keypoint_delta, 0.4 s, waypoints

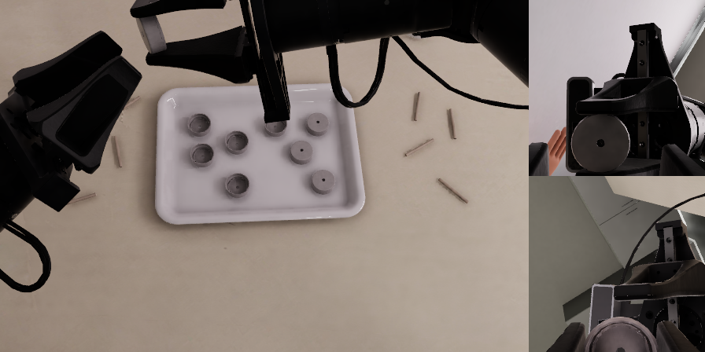R -65 343 273, -97 22 -4, 21 85 -48, 29. L -101 351 248, 70 -36 61, 41 -50 -76, 50. Camera 696, 2 91 42, 100 -3 0

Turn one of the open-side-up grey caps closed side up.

R500499499502511495498493505 L518494518497503506503497494
